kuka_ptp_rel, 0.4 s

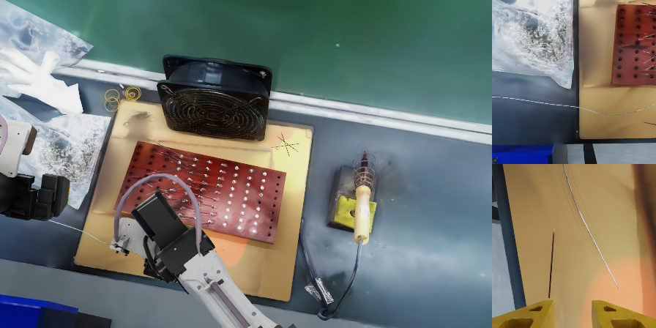R joints 49 102 71 -39 -10 -32, 237 90 84, 8 37 -93, 99 -13 3, 18. L joints 13 78 97 -84 6 12, 276 276 307, 44 0 -90, -1 -100 -1, 94. Camera 95 -97 1102, 32 6 -95, 17 -99 0

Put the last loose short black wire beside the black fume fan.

R: PTP_REL {A1 1.74, A2 1.55, A3 -2.09, A4 3.35, A5 0.54, A6 4.12}
R: GRIP(18.5)
L: GRIP(94.0)
